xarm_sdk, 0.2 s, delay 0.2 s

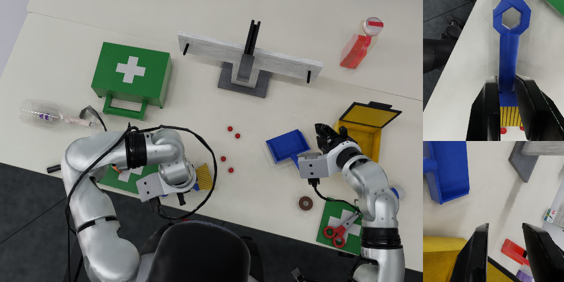R 359 -165 110, 58 45 -68, 55 39 73, 27. L 196 90 33, 1 -2 -100, 83 55 0, 13. Camera 74 -2 940, 25 6 -97, 24 -97 0
right.set_servo_cartesian([359.4, -165.3, 110.1, 132.8, -1.4, 126.9])
right.set_gripper_position(280)
left.set_servo_cartesian([196.0, 90.4, 33.3, -179.9, 1.1, 123.7])
left.set_gripper_position(140)

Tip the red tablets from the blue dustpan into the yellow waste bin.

right.set_servo_cartesian([342.9, -153.2, 98.5, 150.9, 15.8, 147.8])
right.set_gripper_position(301)
left.set_servo_cartesian([196.4, 90.1, 33.4, -179.9, 1.2, 123.6])
left.set_gripper_position(0)
